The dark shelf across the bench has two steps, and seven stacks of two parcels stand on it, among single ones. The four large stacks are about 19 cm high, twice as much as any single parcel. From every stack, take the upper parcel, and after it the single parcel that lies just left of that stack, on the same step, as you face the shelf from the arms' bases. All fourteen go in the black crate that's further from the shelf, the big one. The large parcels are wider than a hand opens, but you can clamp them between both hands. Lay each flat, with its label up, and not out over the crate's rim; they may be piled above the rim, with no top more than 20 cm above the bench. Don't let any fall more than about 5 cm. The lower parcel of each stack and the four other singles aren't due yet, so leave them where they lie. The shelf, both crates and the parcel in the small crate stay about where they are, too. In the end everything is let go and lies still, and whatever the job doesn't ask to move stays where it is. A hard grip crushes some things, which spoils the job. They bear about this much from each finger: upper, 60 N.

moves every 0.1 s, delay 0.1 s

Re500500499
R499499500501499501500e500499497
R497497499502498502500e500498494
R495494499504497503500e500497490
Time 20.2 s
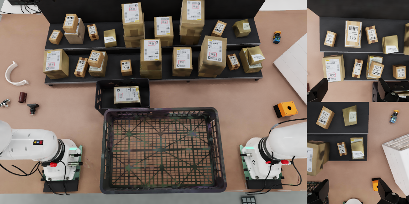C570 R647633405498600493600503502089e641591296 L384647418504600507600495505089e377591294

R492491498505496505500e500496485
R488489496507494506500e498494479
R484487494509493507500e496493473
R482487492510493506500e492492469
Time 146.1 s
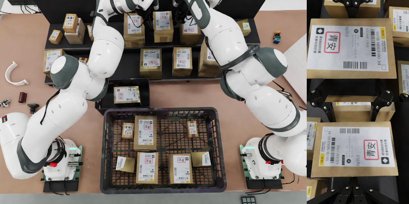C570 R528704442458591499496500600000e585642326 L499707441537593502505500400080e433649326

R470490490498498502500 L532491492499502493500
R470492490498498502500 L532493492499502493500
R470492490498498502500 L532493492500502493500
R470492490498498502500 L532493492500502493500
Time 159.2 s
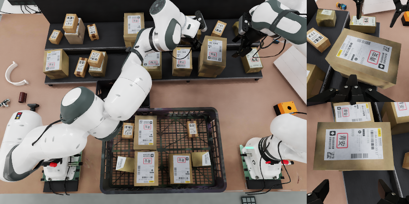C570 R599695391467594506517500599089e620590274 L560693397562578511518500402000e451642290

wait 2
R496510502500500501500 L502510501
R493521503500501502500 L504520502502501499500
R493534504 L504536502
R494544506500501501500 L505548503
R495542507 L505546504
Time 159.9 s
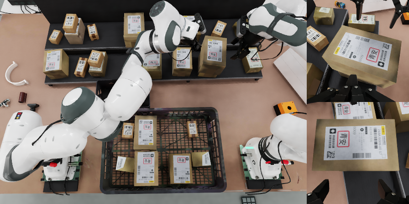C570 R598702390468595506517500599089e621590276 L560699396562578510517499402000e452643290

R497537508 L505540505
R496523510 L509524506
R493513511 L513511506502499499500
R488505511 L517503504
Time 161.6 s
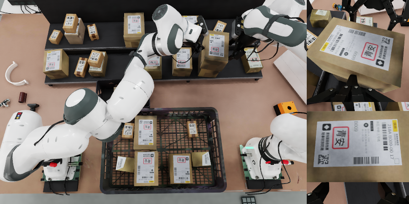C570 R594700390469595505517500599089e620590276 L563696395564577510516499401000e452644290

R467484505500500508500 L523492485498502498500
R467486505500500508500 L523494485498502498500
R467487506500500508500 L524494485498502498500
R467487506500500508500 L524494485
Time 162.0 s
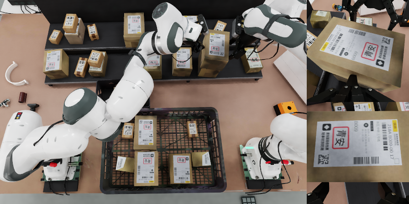C570 R594699390468595505517500598089e619590274 L563696394563577509516499401000e452643288

R467487506500500508500 L524494486
R467487506500500508500 L524494486
R461486499500499510500 L522492473498502499500
R454486492500497511500 L520490460
R449484480501496511500 L514487448499503500500
R444482469501495509500 L509485437499504499500
R438479456502495507500 L503482426499505499500
R434477446502496505500 L499480418499506498500
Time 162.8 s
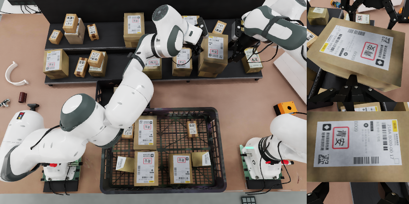C570 R590699382466594502515503599089e615592268 L559695386560579510516500401000e451639279

R431475440502496504500 L496479413499506498500
R430474436502496504500 L496478411499506498500
R430473435502496505500 L495478412499506497500
R430473435503496506500e495533422 L496478414500506497500
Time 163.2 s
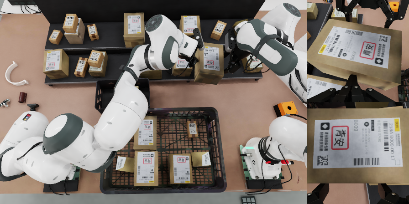C570 R582697364471596500511503599089e609598249 L550691367557581508514500401000e447630261

R431473435503496506500e502535425 L496478416500506497500
R432472435502496506500 L497477418500506497500
R433472435502496507500 L497477420500505497500
R433471435502496507500 L497476421500504498500
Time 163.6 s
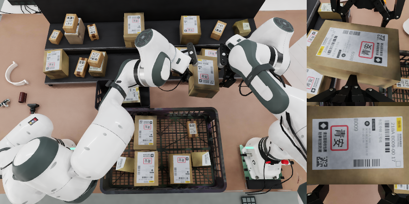C570 R573695345476597499507503600089e609607229 L541689347556583506511500401000e437622244

R433472434502496508500 L497475423500504498500
R434472434502496508500 L497475424501504498500e454484458
R434472434502496508500 L496475426502502499500
R434473433502496508500 L495476429504501500500
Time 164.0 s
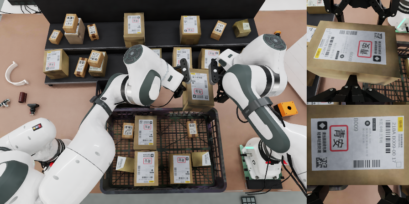C570 R564692327480598498503503600089e616617214 L532687327554584504508500400000e424618230

R433474432501496508500 L494476429503501500500
R433475432501495507500 L493477430503501499500
R434482433501495507500e525527476 L495482432504501498500
R434488435501495507500e521525480 L496487435505501498500
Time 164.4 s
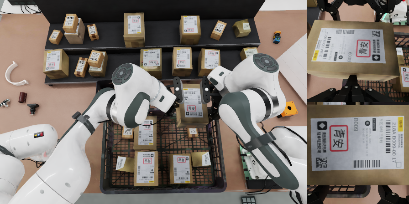C570 R555691308483598498499502600089e625626205 L523686307551586500505498400000e409616219

R438502444501496508500 L502500445506500496500
R442512453502497509500 L509509454507499495500
R448523464501498509500 L516518468508499494500
R453529473500498510500 L522523479507499493500
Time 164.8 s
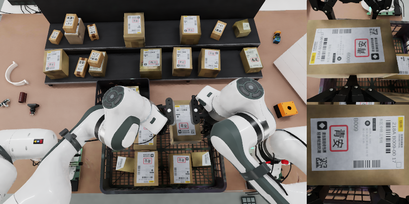C570 R548698293486599497496502600089e630633200 L515694291548588499502498400000e398618212

R457528482499498511500 L528521492507499492500
R460524488498498512500 L533517500506500492500
R461517491498498512500 L536510504506501492500
R462513492498497512500 L537505505505501492500
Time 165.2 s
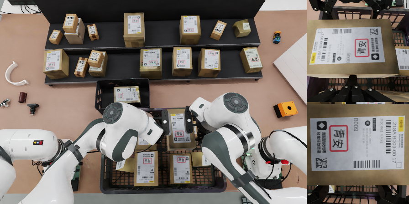C570 R546712290486599497496503600089e630636198 L513707288548588500504498400000e397621209

R462508493498497512500 L538501506505501492500
R461504493498497512500 L537497505505500492500
R461497492497496512500 L537490505506500492500
R461491492497496512500 L537485504506500493500
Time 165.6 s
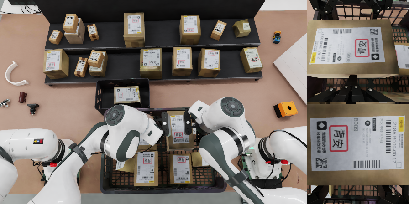C570 R546718290486599498497502600089e629638198 L514714289548588500504498400000e400622209

R461487491497496512500 L537481504505501493500
R461485491497497512500 L537479504505501492500
R461485491497497511500 L537479503505501492500
R461485490497497511500 L537479503505501492500
R461485490497497511500 L537479503505501493500
R461485490497497511500 L537479503505501493500
R462486492498497512500 L538484503506501493500
R462487494500497513500 L539490503506502493500
R462495494499497513500 L540497503506502493500
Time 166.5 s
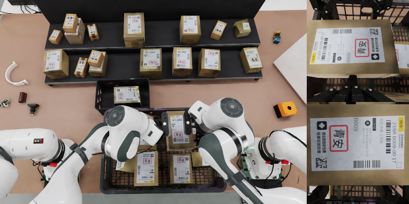C570 R546719291485599498496502600089e629638198 L514715289548588501503499400000e401623209

R461501493498497513500 L540503502506502493500
R461509493498498512500 L541509501505501493500
R461515494498498512500 L541513501505501493500
R462518495498498511500 L542516501505501493500
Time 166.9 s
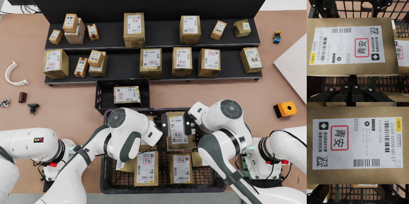C570 R546725291484599498496501600089e628639197 L513722289548588501503499400000e404624209

R464520495498498510500 L542518502505502493500
R465517495498498510500 L543515502505502493500
R466514495498498510500 L543513502505502493500
R466509494497498510500 L543508501504502494500
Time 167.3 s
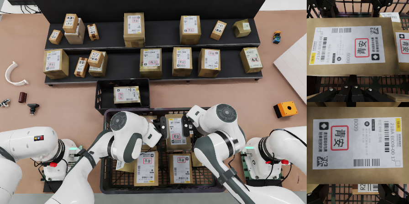C570 R546735291484599499496501600089e625640197 L513732290548588501503500400000e408627209

R465506493497498510500 L542505501504502494500
R465504493497498510500 L542504500504502494500
R464503493498498510500 L542504500504502493500
R463503492498498510500 L541504500504502494500
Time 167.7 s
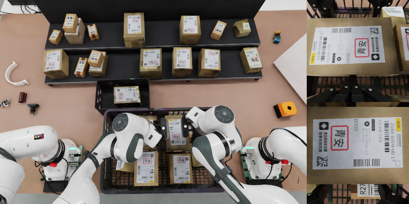C570 R546740292483599498496501600089e623641198 L513737290548588501503499400000e411630208

R463503492498498510500 L540505500504502494500
R463498492498498510500 L540500500504502494500
R463493492498498509500 L540496500504502494500
R462490492498498510500 L539493500504502494500
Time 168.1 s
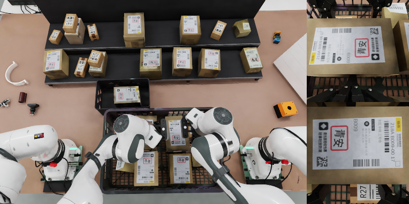C570 R547744292484599498496501600089e621642198 L514740290548588501503500400000e412632208

R461488492498498510500 L538493500504502494500
R461488492498498510500 L538493500504502494500
R461488492498498510500 L538493500504502494500
R461488492498498510500 L538493500504502494500
R461488492498498510500 L538493500503502494500
R468490492498499508500 L533497501504502495500
R475492493498500506500 L527501502504501496500
R485492494498500505500 L519501502503501497500
R494492494498500504500 L510501501503501498500
R499490494498499503500 L505496500503502499500
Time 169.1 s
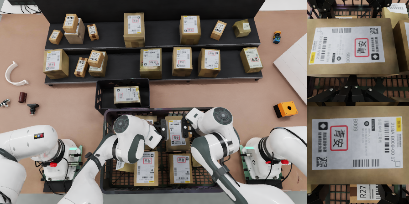C570 R547744292484599498496501600089e622642198 L514741290549587502504500400000e412632208

R503487494498499503500 L499492498502502499500
R505480493498499502500 L498483497
R506473491498498502500 L497475495
R505460491498498502490 L500459497
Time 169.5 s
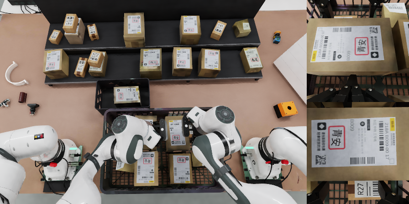C570 R547740294483598500497500600089e623640198 L512738290550587503503501400000e409631207

R504449491497499502490 L502447499
R503449505496499502491 L507443514
R502453520496500502500 L511445528
R503467544497500502500 L513459551
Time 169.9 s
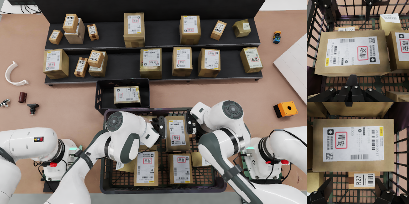C570 R549726296481598499497500600079e625637199 L512723293550587503501503400000e406627208

R504479562497500502500 L515471568498501501500
R503489575497499502500 L519483581
R502493582496499502500 L523489588499504501500
R499493584496499503500 L525492590500504500500
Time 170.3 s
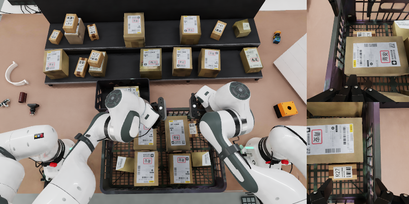C570 R554721316481598502500498600079e611633206 L511717314549587502503501400000e416623218

R496494583496498504500 L526494590500504500500
R494495583497498505500 L526495590501504500500
R494494584498498505500 L525495591501505501500
R494494585498498505500e464458595 L523495592501505501500
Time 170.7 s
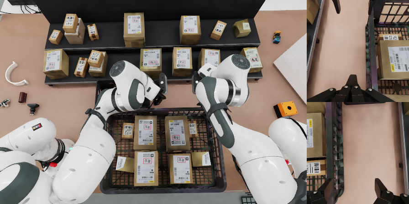C570 R557721342479598501503500600079e590626226 L514717340550587501503500400000e432622237

R493492586499498505500e473462596 L522495594501505502500
R492491587499498505500 L521496595501505502500
R492489588500497506500 L521498595502504502500
R492488587500497506500 L520501593502504503500
